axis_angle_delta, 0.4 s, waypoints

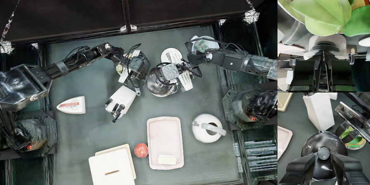R 148 -106 130, -10 62 -78, 96 26 8, 26. L 175 -50 59, -48 -67 -56, 82 -57 -2, 0. Camera 12 0 820, 14 -1 -99, -13 -99 -1

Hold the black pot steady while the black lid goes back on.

right position: -0.2 -0.6 -2.2; rotation: -0.80 0.59 -0.08 3.4; gripper: 0.0
left position: -0.1 0.2 -0.4; rotation: 0.37 -0.42 -0.83 0.2
